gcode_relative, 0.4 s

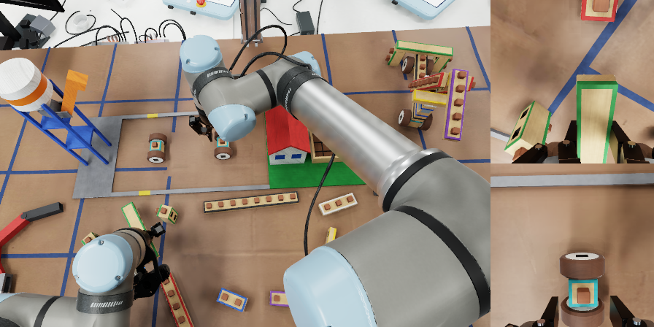R 612 86 75, 0 0 -100, 3 -100 0, 48. L 337 268 71, 28 18 -94, -53 85 0, 31. Camera 192 -19 828, 41 5 -91, 0 -100 -5

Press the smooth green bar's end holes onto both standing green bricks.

T1 G91 G1 X0.0 Y0.0 Z0.0 A0.0 B0.0 C0.0 S48.3
T2 G91 G1 X4.1 Y15.3 Z4.8 A0.1 B0.0 C-11.0 S0.1
